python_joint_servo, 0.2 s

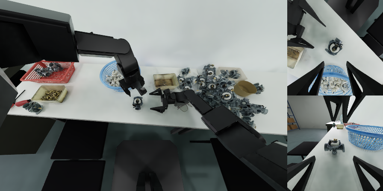R joints -22 21 34 -66 3 66 -29, 475 -22 58, -2 99 -11, 100 2 1, 98. L joints 84 -22 -107 90 34 -66 -30, 487 77 144, -10 -7 -99, -59 81 1, 59. Torso joints 60. Base. Camera 217 26 557, 51 0 -86, -1 -100 0
right.servo_j([-0.392, 0.359, 0.598, -1.160, 0.058, 1.160, -0.501])
right.gripper.move(0.098)
left.servo_j([1.463, -0.391, -1.873, 1.566, 0.591, -1.144, -0.521])
left.gripper.move(0.059)
torso.move(0.060)
base.move(0.000, 0.000, 0.000)

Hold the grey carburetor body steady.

finish()
